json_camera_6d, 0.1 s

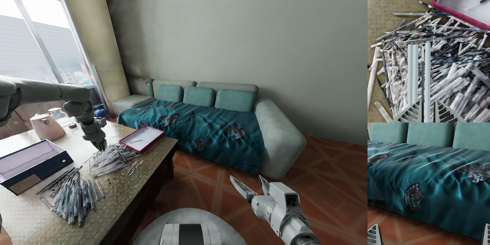R 283 254 482, 0 -13 99, 100 -1 0, 119. L -536 176 700, -16 77 62, 99 14 8, 12. Base. Camera 593, -1 -87 -49
{"right": {"position": [0.283, 0.254, 0.482], "rotation": [-0.007, -0.992, -0.126, 1.000, -0.006, -0.003], "gripper": 0.119}, "left": {"position": [-0.536, 0.176, 0.700], "rotation": [0.029, -0.627, 0.779, 0.987, 0.143, 0.079], "gripper": 0.012}, "base": [0.000, 0.000, 0.000]}

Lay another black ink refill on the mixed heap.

{"right": {"position": [0.283, 0.254, 0.482], "rotation": [-0.006, -0.992, -0.125, 1.000, -0.006, -0.003], "gripper": 0.119}, "left": {"position": [-0.509, 0.183, 0.693], "rotation": [0.068, -0.623, 0.779, 0.988, 0.149, 0.033], "gripper": 0.013}, "base": [0.000, 0.000, 0.000]}
